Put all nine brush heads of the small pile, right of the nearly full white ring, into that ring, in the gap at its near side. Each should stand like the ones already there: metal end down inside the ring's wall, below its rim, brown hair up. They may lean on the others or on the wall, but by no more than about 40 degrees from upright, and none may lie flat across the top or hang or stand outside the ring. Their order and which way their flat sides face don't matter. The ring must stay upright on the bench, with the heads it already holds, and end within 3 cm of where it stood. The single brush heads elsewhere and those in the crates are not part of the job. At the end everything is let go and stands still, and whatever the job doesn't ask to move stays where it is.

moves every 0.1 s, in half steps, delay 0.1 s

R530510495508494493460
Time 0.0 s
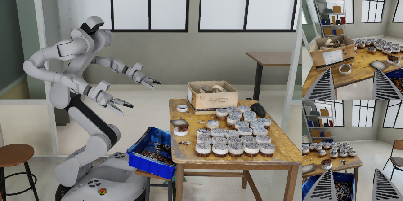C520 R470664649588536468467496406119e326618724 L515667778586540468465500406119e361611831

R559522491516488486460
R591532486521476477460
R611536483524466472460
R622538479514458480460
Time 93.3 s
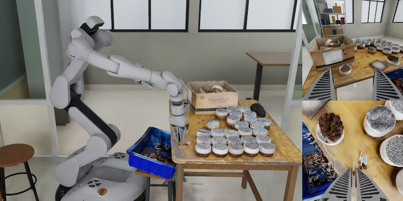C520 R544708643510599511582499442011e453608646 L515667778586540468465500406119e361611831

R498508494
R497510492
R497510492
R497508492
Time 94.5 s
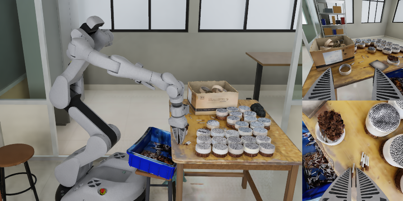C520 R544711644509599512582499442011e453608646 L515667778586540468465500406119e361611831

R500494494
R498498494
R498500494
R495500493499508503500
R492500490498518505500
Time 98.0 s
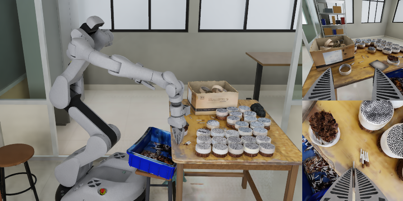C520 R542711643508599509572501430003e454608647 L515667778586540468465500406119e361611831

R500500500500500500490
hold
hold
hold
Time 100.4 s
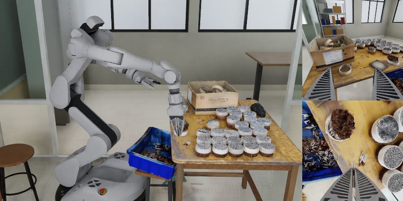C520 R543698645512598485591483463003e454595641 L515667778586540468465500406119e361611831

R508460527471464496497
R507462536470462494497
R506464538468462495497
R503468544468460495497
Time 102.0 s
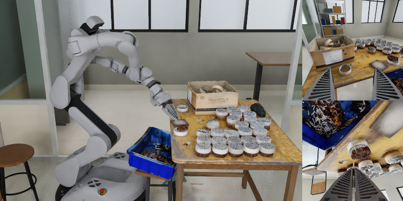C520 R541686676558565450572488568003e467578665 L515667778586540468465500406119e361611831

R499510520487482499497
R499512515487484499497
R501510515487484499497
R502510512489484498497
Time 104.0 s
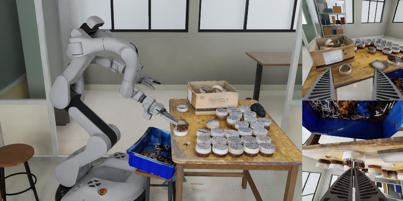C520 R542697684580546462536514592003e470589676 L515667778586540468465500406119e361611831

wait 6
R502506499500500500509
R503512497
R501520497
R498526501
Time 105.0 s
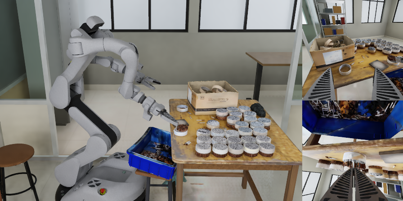C520 R542698683580546461536514592003e469591675 L515667778586540468465500406119e361611831

R495524504e493530481
R494520507e492526479
R494514496
R499508503
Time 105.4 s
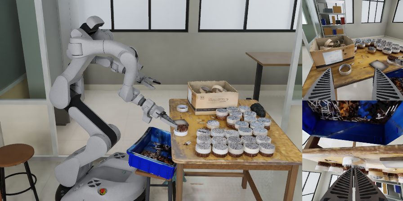C520 R541702683580546462536514592003e469595673 L515667778586540468465500406119e361611831

R500504504501500502514
R500502504501500502506
R500500504
R501500504
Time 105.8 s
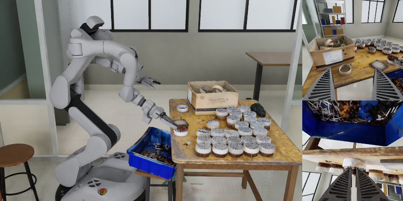C520 R541702683580546461536515592011e468595673 L515667778586540468465500406119e361611831

hold
hold
hold
hold
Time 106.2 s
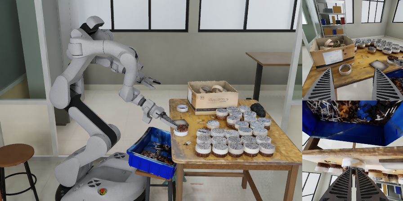C520 R542702684580546462536514592009e468595673 L515667778586540468465500406119e361611831

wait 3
R494498502
R491496505
R486486507500500506500
R480476509502500510500
R481460505501500515500
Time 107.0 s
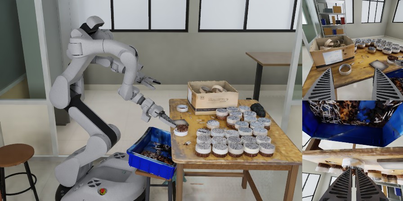C520 R538700686578550462535515592009e469590672 L515667778586540468465500406119e361611831

R481448505501500519500
R493444488511522513490
R506450470522546507490
R512466446531560503500
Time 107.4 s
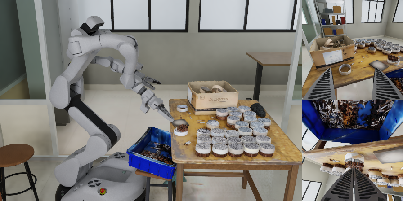C520 R536691686566561457547511588000e468581665 L515667778586540468465500406119e361611831

R518476427536566500500e482498451
R517492413542572497500e477510444
R527492418547574494500
R522504404555582493500
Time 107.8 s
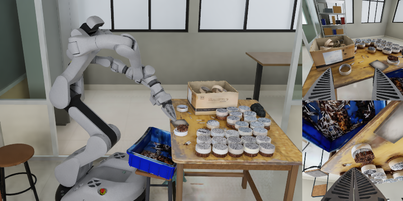C520 R540687674547573450579491561000e464582656 L515667778586540468465500406119e361611831

R518516399559584493500
R513528397566586493500e447560430
R510536398570588493500e444564440
R512544404572588493500
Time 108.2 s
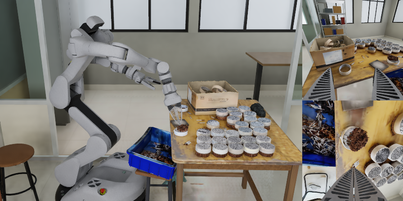C520 R547688655525593473595471490000e454594642 L515667778586540468465500406119e361611831

R504558407573584495500
R494574426576580498500
R491582440577580500500
R486584461550552503500
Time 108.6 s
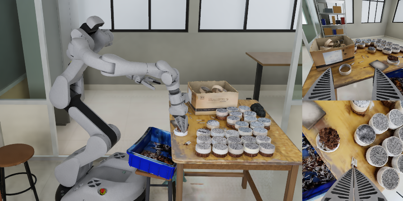C520 R550697642526596513570491429000e446607637 L515667778586540468465500406119e361611831

R482580475525526504500
R491544499509508501500
R494522500
R495508504
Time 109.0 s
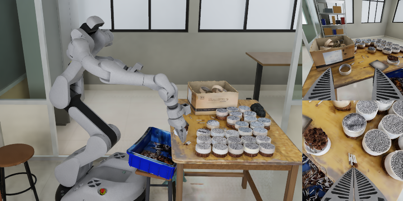C520 R548706639527594520561499421000e445613639 L515667778586540468465500406119e361611831

R494506502
R496506501
R496506501
R496504501
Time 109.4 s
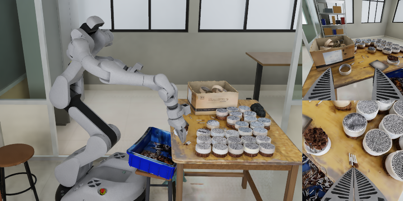C520 R548707639526594520561499421000e444613639 L515667778586540468465500406119e361611831

R496502500
hold
hold
hold
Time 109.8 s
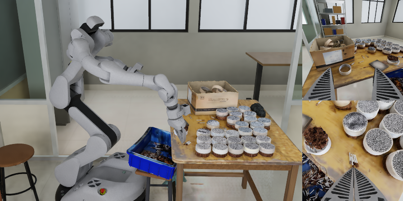C520 R547707639526594520561500421000e445614639 L515667778586540468465500406119e361611831

hold
R509504507
R520506514
R521506516
R519506512
R512504504
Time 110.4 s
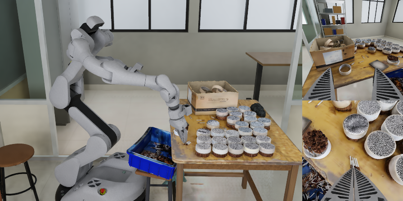C520 R550709642526594520561501420000e447614642 L515667778586540468465500406119e361611831

R506504500
R503504497
R502506495
R502508493
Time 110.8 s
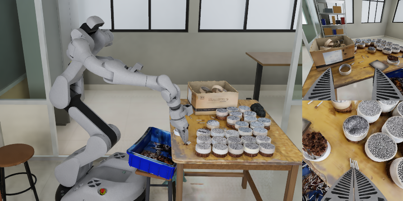C520 R551709643526594521561500421000e448614644 L515667778586540468465500406119e361611831

R500510494
R495508493498500501500
R495508491498502501500
R487506488498506501500
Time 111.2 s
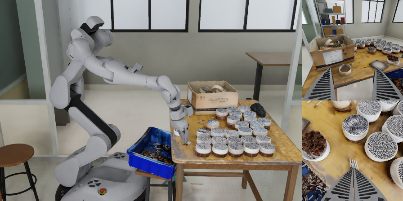C520 R551710642526594520561500420000e448615644 L515667778586540468465500406119e361611831

R480504486500510500500
R472504487501512502500
R469504490499512503500
R470504494498512501500
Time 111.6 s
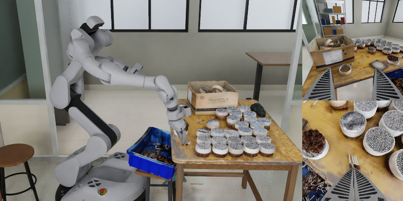C520 R548710641528594519555500417000e444616640 L515667778586540468465500406119e361611831

R470504494500512500500
R468506495501512502500
R468506495499512503500
R480502497498506501500
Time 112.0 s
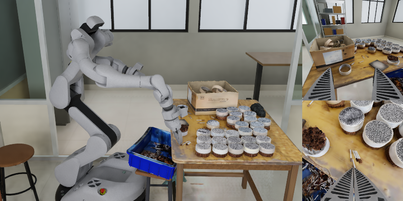C520 R543710640529594516548500412000e439617636 L515667778586540468465500406119e361611831

R490500497
R499492498
R500486500
R492484496496512512515
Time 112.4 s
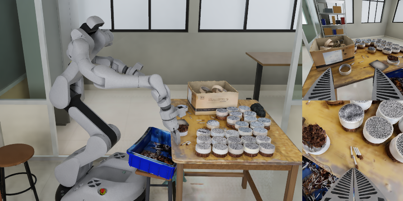C520 R540710640529595515546500411000e438618636 L515667778586540468465500406119e361611831

R486482490491524522515
R485488493490528525512
R483494495490528525500
R494496500495516515500
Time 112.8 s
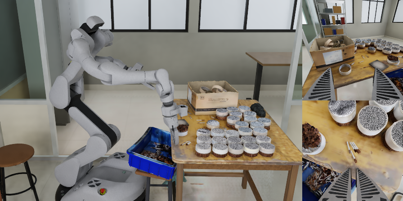C520 R535708638514599505529501404013e447615643 L515667778586540468465500406119e361611831

R503494503498504505500
R502496495
R504498492
R501498491
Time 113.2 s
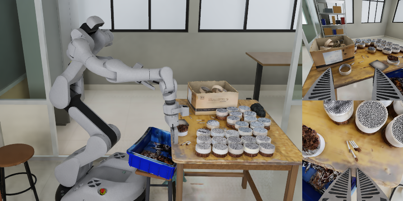C520 R535708639512599505527502404013e452613647 L515667778586540468465500406119e361611831

R502498493
R502498495
R501500497
R502500499
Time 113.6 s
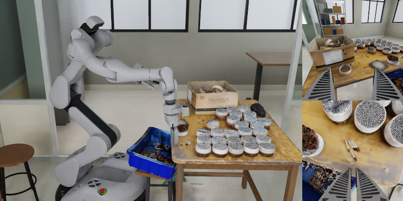C520 R535708638512599504527501404013e452613647 L515667778586540468465500406119e361611831

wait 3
R510500498501488497500
R518500498500478496500
R525494493502474495500
R524492495502472495500
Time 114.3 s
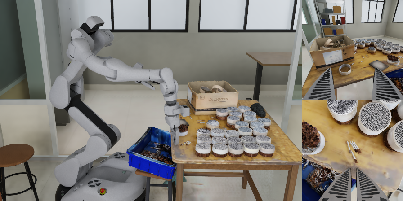C520 R537709638512599507539501408013e451612645 L515667778586540468465500406119e361611831

R525492497502470493500
R521494499502468493500
R521496499502470495500
R522498502502472495500
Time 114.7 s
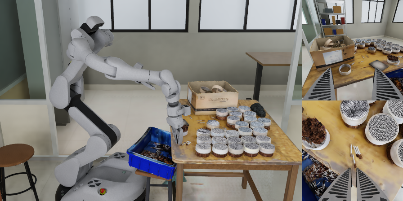C520 R541708638514599510556501417013e451610644 L515667778586540468465500406119e361611831

R522498507503480497500
R518500508501488497500
R514502510
R510504509
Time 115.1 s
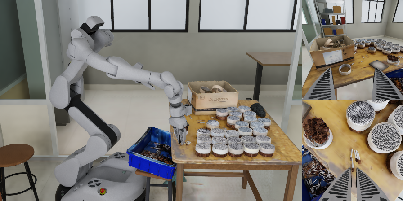C520 R545708639514598513566500425013e453610646 L515667778586540468465500406119e361611831

R503506503
R499508503
R498508501
R498508501
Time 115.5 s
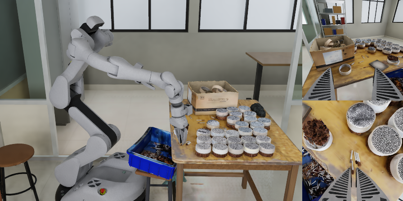C520 R546709639515598513566500425013e453610647 L515667778586540468465500406119e361611831

R498510501
R496510501
R496508501
R498508501
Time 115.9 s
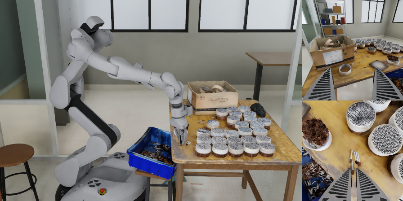C520 R546709639515598513566500425013e453610648 L515667778586540468465500406119e361611831

R498508501
R498508501
R498506501
R498506501
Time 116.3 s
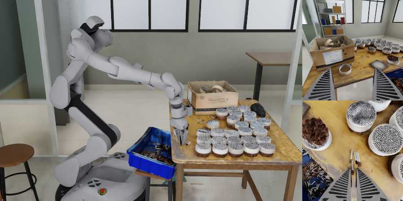C520 R546710639515598513566500425013e454611648 L515667778586540468465500406119e361611831

R498504501
R498504501
hold
hold
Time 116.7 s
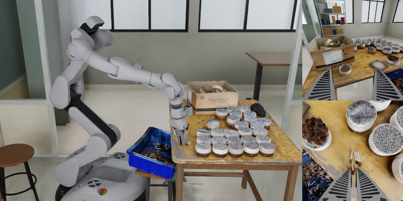C520 R546711640514598513566500425013e454611648 L515667778586540468465500406119e361611831

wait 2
R500502500
hold
R500502500500500500495
R500502500500500500495
R500502500500500500495
R501502497500500500495
R501502497500500500495
